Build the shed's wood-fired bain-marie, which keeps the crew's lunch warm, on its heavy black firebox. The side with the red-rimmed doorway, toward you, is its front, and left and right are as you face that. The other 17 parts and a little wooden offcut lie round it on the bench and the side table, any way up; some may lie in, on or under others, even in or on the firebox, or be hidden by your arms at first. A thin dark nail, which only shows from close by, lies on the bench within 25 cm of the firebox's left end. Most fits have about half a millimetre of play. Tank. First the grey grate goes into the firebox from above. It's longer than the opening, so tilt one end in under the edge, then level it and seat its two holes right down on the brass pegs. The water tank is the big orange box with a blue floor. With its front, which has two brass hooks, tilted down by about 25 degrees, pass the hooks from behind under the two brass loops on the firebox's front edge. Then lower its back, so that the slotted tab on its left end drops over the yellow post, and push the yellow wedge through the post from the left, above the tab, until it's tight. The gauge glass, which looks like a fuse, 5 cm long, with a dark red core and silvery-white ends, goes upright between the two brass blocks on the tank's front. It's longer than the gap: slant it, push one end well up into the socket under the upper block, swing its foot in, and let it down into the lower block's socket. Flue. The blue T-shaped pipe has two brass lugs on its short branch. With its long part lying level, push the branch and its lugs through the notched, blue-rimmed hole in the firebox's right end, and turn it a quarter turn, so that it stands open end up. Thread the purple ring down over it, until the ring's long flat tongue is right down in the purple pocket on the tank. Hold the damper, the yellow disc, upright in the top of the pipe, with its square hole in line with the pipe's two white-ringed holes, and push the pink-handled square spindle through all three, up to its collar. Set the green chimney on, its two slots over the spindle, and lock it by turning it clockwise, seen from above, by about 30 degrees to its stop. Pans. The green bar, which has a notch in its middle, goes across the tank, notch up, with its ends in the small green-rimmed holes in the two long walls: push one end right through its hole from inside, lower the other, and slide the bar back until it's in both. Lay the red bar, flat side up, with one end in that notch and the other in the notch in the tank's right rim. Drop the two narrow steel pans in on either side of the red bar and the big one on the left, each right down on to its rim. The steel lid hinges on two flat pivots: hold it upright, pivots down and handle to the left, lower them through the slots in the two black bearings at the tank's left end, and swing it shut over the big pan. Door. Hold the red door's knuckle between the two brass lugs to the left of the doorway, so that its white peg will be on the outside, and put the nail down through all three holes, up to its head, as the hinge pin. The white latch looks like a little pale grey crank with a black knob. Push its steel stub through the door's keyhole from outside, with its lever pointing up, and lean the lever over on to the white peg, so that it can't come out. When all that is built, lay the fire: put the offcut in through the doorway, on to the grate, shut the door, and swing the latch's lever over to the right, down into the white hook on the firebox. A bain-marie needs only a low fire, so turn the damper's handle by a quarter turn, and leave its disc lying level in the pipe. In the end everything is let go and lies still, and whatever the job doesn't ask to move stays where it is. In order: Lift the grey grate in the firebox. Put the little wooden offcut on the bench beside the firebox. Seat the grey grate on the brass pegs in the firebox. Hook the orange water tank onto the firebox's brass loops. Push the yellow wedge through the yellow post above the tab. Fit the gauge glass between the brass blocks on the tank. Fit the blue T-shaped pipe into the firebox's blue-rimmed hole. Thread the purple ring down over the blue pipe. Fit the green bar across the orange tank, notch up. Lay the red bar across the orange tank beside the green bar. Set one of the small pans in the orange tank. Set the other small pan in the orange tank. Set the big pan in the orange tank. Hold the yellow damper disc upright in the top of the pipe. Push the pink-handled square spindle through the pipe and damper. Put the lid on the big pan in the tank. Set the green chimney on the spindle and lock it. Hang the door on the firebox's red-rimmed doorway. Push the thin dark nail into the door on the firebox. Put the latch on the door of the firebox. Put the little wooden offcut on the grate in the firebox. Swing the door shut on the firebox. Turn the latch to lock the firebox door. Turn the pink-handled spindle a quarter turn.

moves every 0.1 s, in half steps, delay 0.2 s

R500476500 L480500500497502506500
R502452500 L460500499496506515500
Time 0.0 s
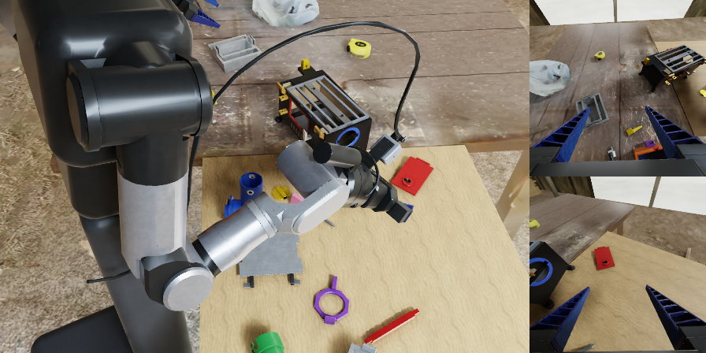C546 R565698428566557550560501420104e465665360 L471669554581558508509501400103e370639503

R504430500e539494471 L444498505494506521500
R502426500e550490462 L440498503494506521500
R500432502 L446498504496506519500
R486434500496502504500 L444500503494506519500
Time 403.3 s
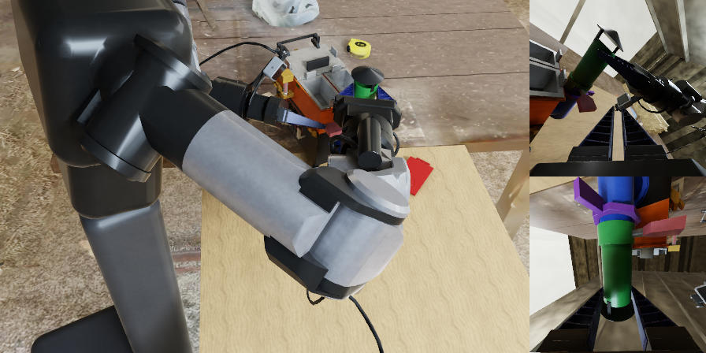C546 R549658461516521596401499516048e521614336 L530667443596502471480431431015e441636522

R500500500500500500490
R500500500500500500490
hold
hold
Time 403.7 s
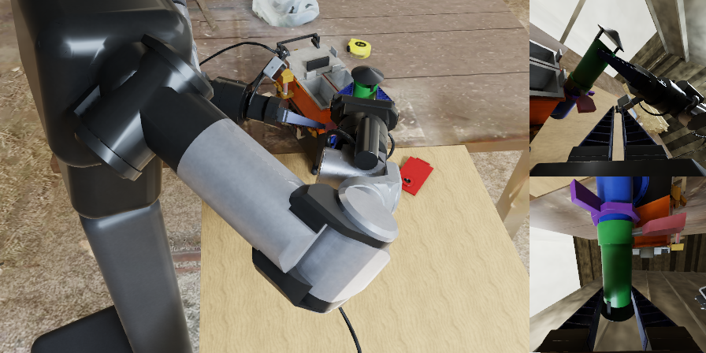C546 R549658461519521596402498520048e519618334 L530667443596502471480431431015e441636522

hold
hold
R500500500500500500520
R500500500500500500520
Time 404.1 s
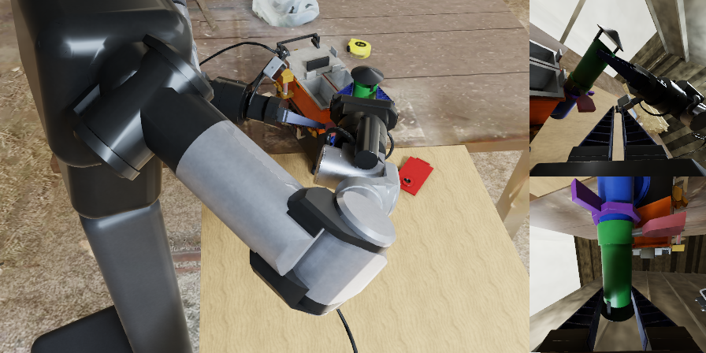C546 R549658461520521596402499521048e518619334 L530667443596502471480431431015e441636522

R500500500500500500517
hold
hold
hold
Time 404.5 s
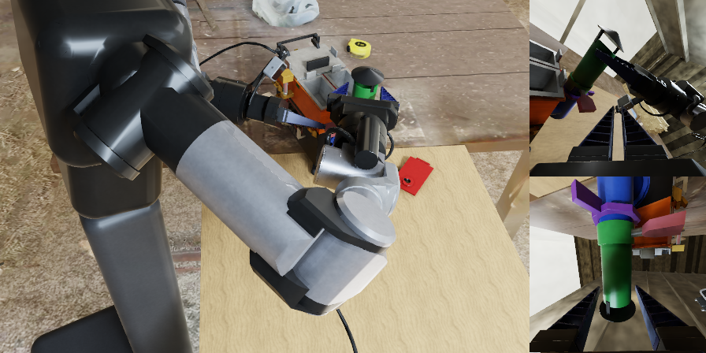C546 R549658461520522595402499521067e518619334 L530667443596502471480431431015e441636522

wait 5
R493496479 L486504514502500504514
R489492457 L469506528505500509514
R489494441498498496500 L454510540506500515508
R491494439495498493500 L447508543506502517500
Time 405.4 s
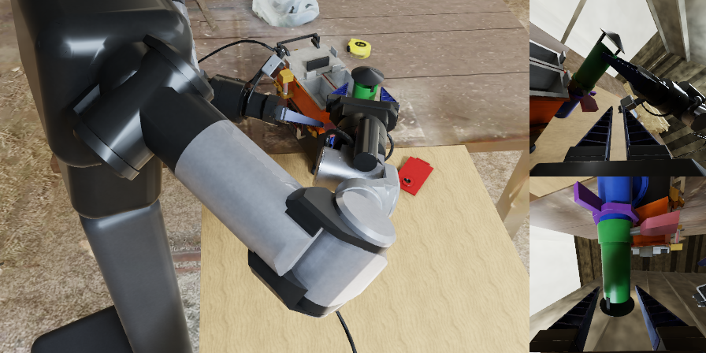C546 R548657458520521596402499521067e517617332 L528668446596504471482431430024e439634524

R494494448495498495500 L454504536506502515500
R502502464495496489510 L456504535508502513500e451466530
R515508472491494479510 L452506540508500515500e443462531
R521510475489494479505 L451508546506498515500
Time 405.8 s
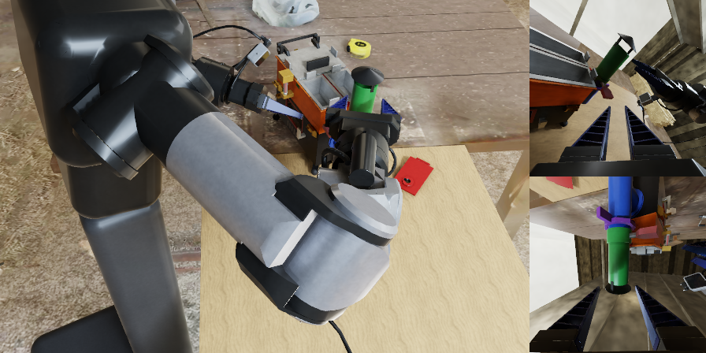C546 R547656447520523595402504519069e515607326 L518670454594516471489433426028e431626531

R522510477489494477500 L453506544508500515500
R522510477489492477500 L451512548508500519500
R522510477491494479500 L455508546508502517500
R522510479491494477500 L457512549510502517500e443444513
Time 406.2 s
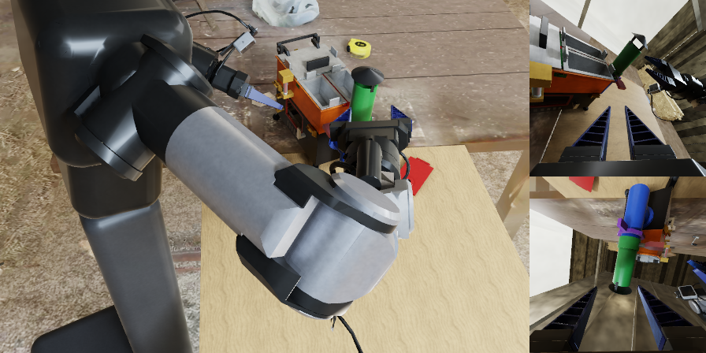C546 R550657443519526595403521513076e516603325 L508672465592529473498437422028e420616537

R520512480489494477500 L460516553510500519500e442444507
R522512479489494477500 L462514553508500517500
R520512482489494477500 L466514554508500517500
R522512483489494477500 L469518558510500519500
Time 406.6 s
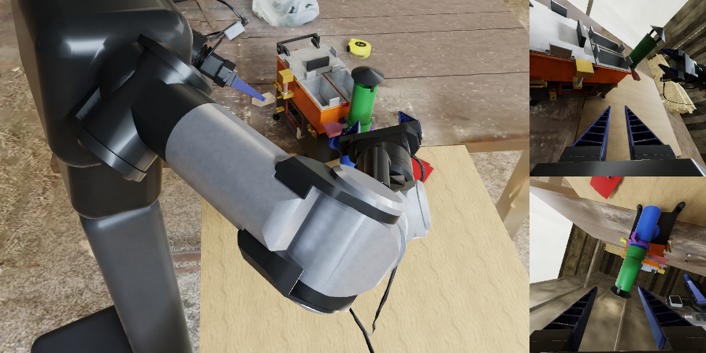C546 R554660439518530594407537506076e516601326 L499675475587543475505443418028e410603539

R520512484491494479500 L468518556510500519500
R518512484491494477500 L471520558510500519500
R518514484489492477500 L473522562510500519500
R518512486489494479500 L475522561510500519500
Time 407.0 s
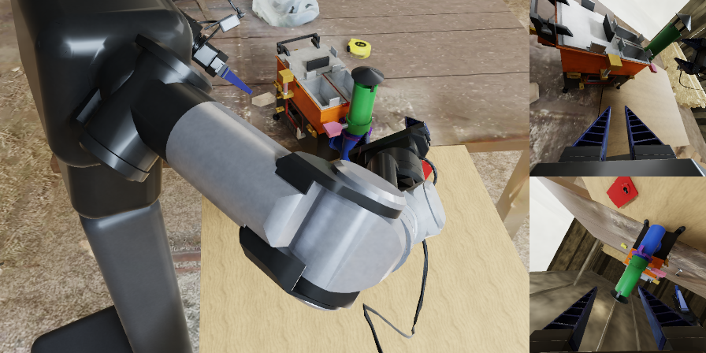C546 R557662436519533593413550500076e516600326 L493679486580555478512448415028e404593539

R518512486489494479500 L477522563512500519500
R517514488489494477500 L479524565512500519500
R519514488489494477500 L481524563510500519500
R517516490491494477500 L483524564510500519500
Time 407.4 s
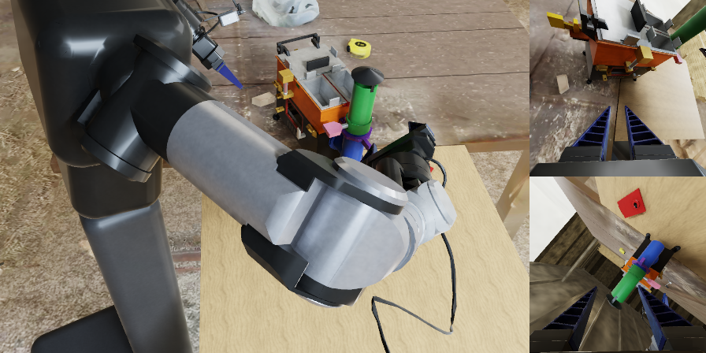C546 R560665433520537591424565490076e517599326 L486685499570570483520459411028e400585537

R517516492491494477500 L488524566510498519500
R513516492489494479500 L490524566510498519500e502502502
R513516492489494479500 L493528563512500519500e509512505
R513516494489492477500 L496534567511500521500
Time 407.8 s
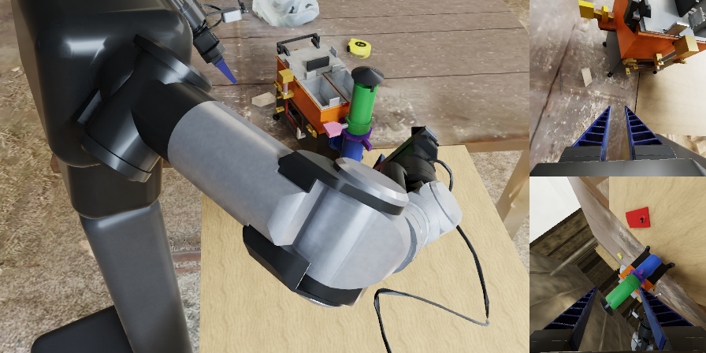C546 R563668431521539590435574483076e517600327 L482690511560579488525468409028e401582537

R515516494491492477500 L498532565510500519500
R516514496491494479500 L504530566512500519500
R514518496489494479500 L505534564510500519500
R512516497489494479500 L509532563510500517500e529534509
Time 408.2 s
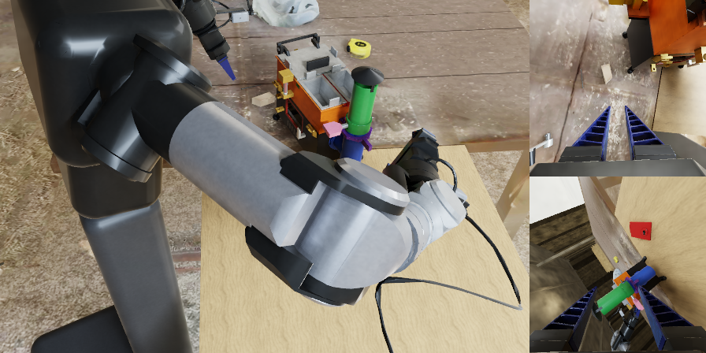C546 R565672430523542588451583473076e518601328 L480697525546589495529480406028e406585538

R512518497489494477500 L507536564510498519500e529542507
R512520497489492475500 L509538561510498519500
R510518499491494479500 L510532553510500515500
R514520498491494475500 L510526547508498513500
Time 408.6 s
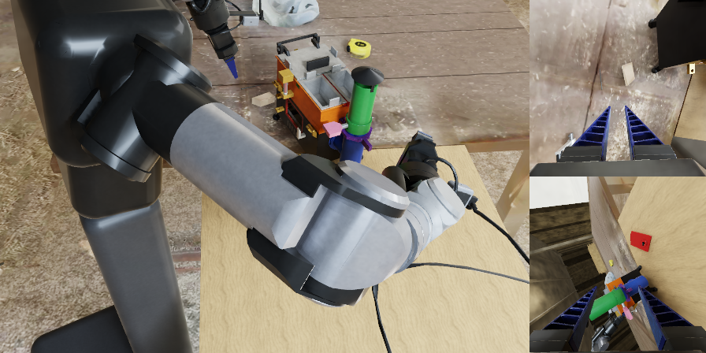C546 R567675429526545585467587464076e518603328 L481705538532595502531491405028e413590539

R514524498487490471500 L511524545508498513500
R516528498484490470500 L509512527505500507500
R516526500486490467500 L503502510
R512528501486492467500
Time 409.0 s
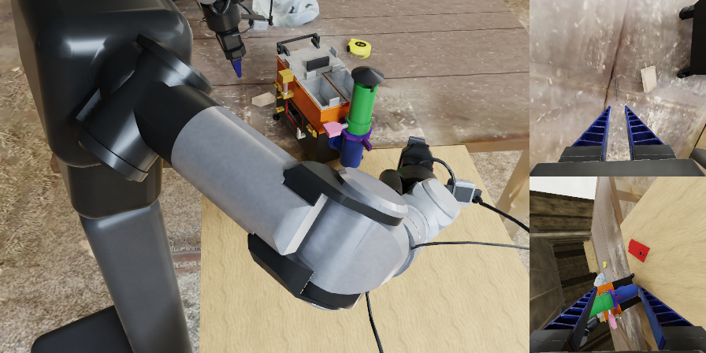C546 R569679429529546584484589457076e518605329 L482710546523597507532499405028e421595539

R514530500486492467500
R511528505486490469500
R513530505486490469500
R513530507486490467500
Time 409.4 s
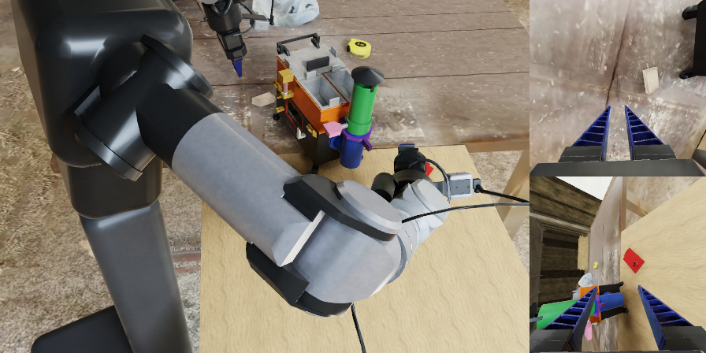C546 R572685430534547581510584447076e518611329 L483710547523597507531500405028e422595539

R511532507486492467500
R509532509486492467500
R507534511486490469500
R508534515486490469500
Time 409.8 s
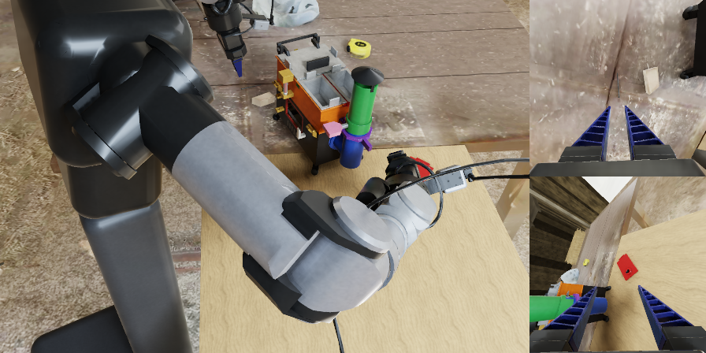C546 R574692432540546579536571440076e516619331 L483710548523597507531500405028e422595539

R508534515486492467500
R504536518486492467500
R504538518486492469500
R505538522486492469500
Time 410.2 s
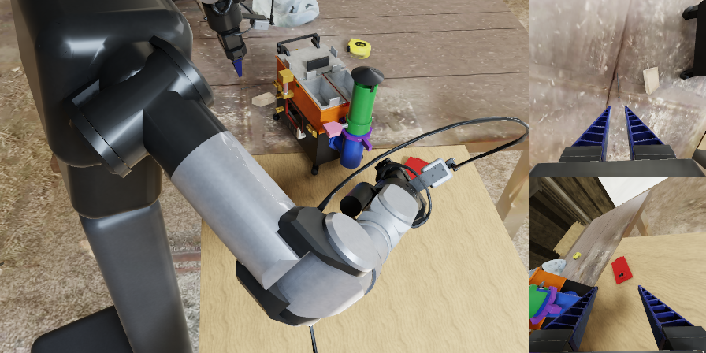C546 R575699436545544577557553437076e513629335 L483710548523597507531500405028e422595539

R505538522486492469500
R503522510492496483500
R505520505492496485500
R505524511491494479500
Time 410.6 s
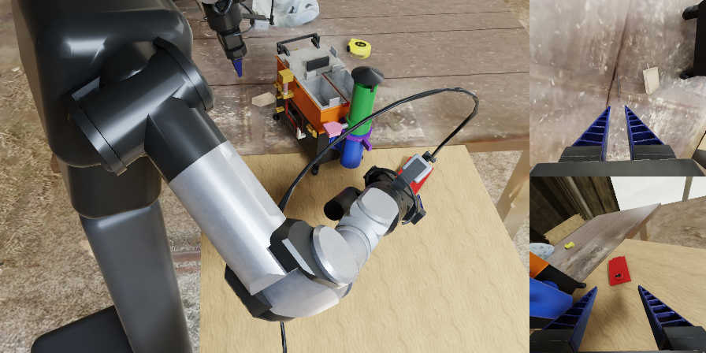C546 R575707441549541577570533437076e509639340 L483710548523597507531500405028e422595539

R500526514492496483500
R502516504495498491500
R504512504495498491500
R504514504495498489500
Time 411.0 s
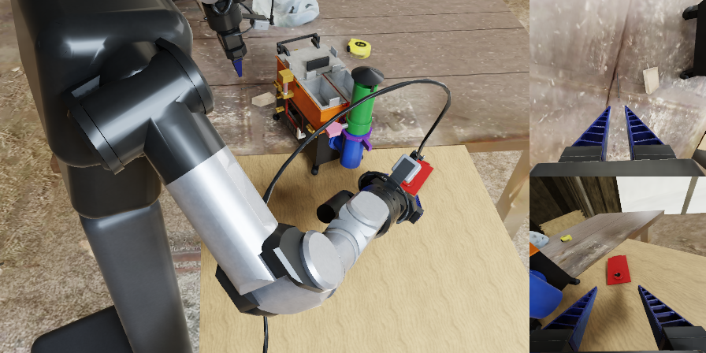C546 R575711443551539577576521439076e505645344 L483710548523597507531500405028e422595539

R501512506497498490500
R502510502497498492500
R502510502497498494500
R504510502495500495500
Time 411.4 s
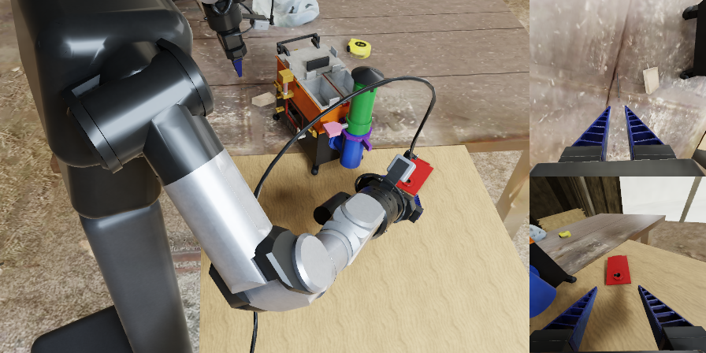C546 R575713445552537577579513440076e503649346 L483710548523597507531500405028e422595539

R502510504495500493500
R500508504497498492500
R500506500
R504504496
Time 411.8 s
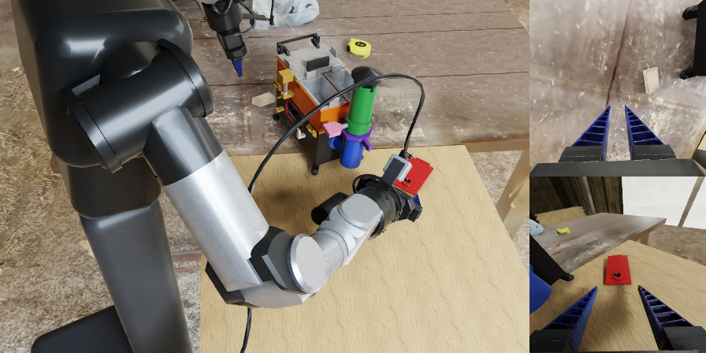C546 R575714446553537576580508440076e501650348 L483710548523597507531500405028e422595539

hold
hold
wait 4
R512504517 L502514498500498500488
R524510533 L504530498500496500488
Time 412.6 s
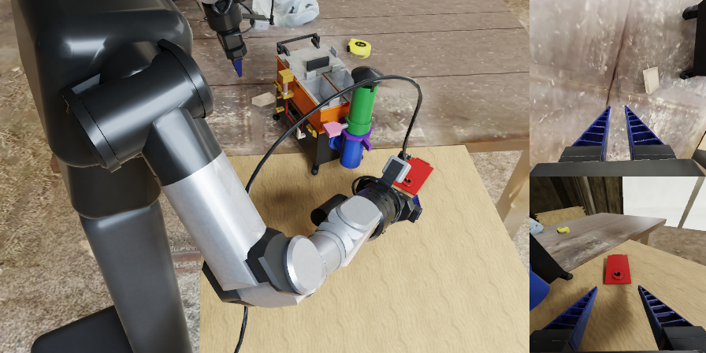C546 R575715446554536576580507440076e500652350 L483710548523597507531500405028e422596539

R527510541 L502536498500496500493
R526512533 L498532500
R523510527 L500524500500498502500
R521510522 L500520502
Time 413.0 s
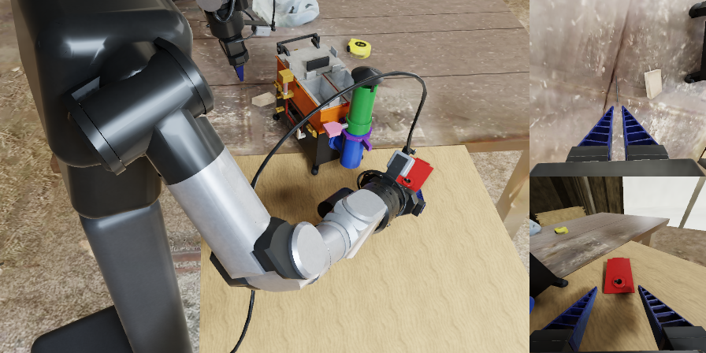C546 R579717452553536576580507441076e502653357 L484715547523597508533500406017e424599539

R514506514 L498514502e496518500
R511506511 L498512500e494516501
R511506509 L502510500
R509506509 L504510502
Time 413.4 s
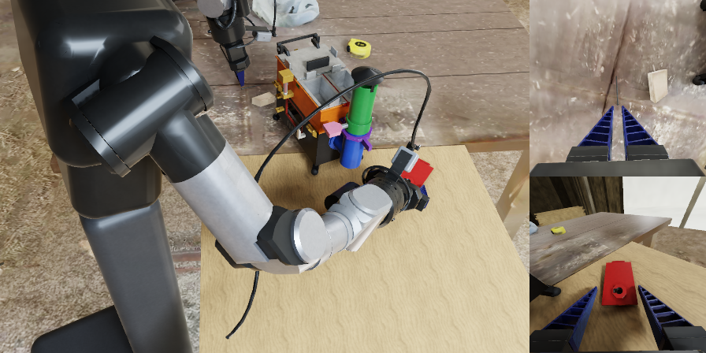C546 R582719457553536576580507441076e503654365 L484719547522597508534500406017e426602539

R509506507 L502508502
R507504507 L502506500
R507504507 L500508500500498498500
R507504507 L500508500
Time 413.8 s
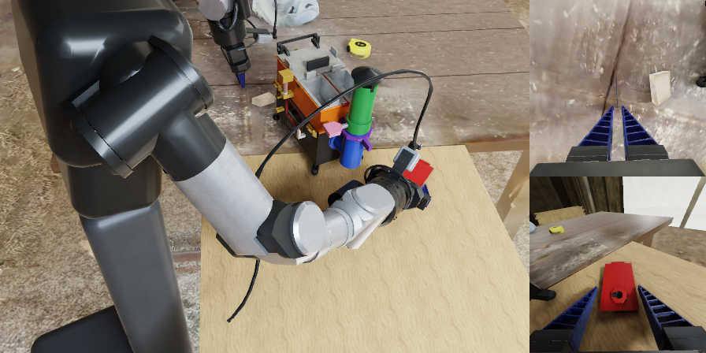C546 R584720459553536576580507441076e504654370 L485720547522597508534500406017e426603539

R507504505 L500508500
R504502502 L500504500
hold
hold
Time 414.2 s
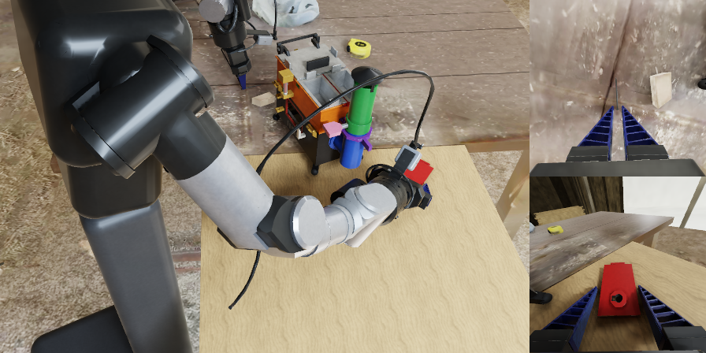C546 R585721460553536576580507441076e504654373 L485721547523597508534500406017e426604538

hold
R502500502
hold
R500500502
R500502500
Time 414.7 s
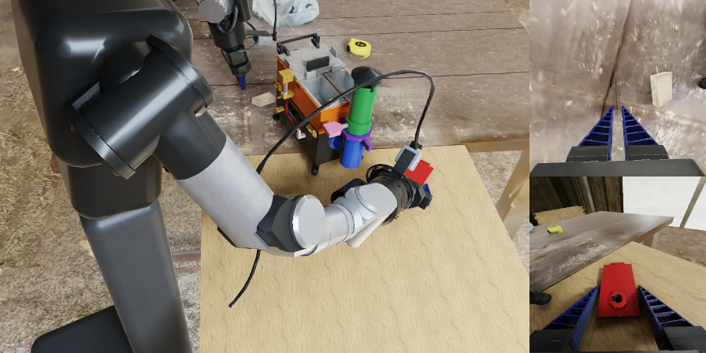C546 R585721460554536576580507440076e504654373 L485722547523597508534500406017e426604538

R500504500
hold
R500502502
R500504502
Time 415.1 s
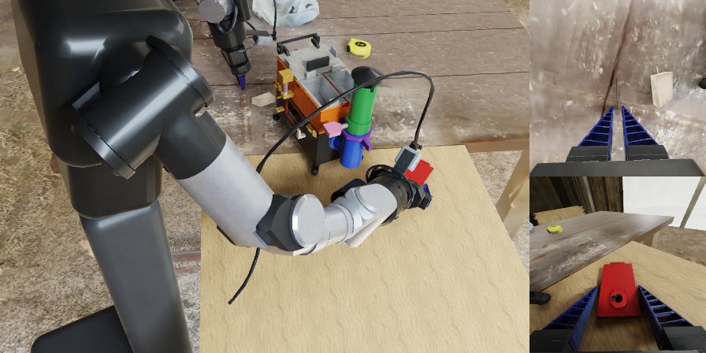C546 R585722460554536576580507440076e504654374 L485722547523597508535500406017e426604538

R500504500
R502504496
R502504496
R500504498
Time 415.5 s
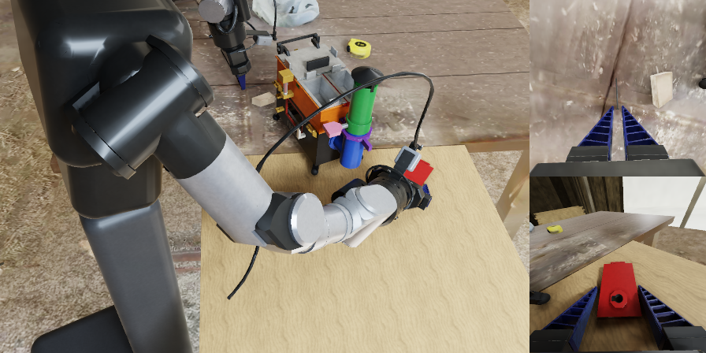C546 R585722460553536576580507441076e503654375 L485722547523597508535500406017e426604538

R500500500
hold
hold
hold
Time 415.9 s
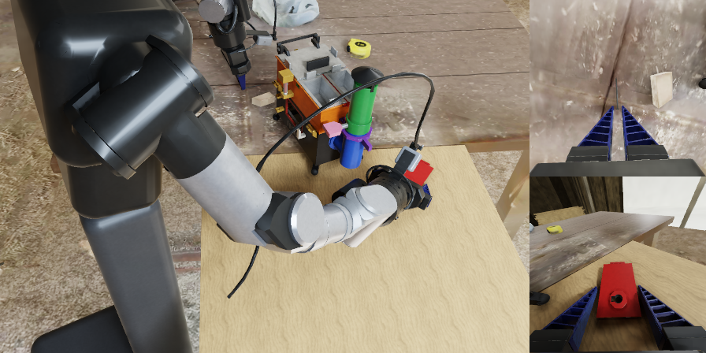C546 R585722460554536576580507440076e503654375 L485722547523597508535500406017e426604538

hold
L500502500
R500500498 L500504500
L502504500
R500500500 L502504500
L502506500
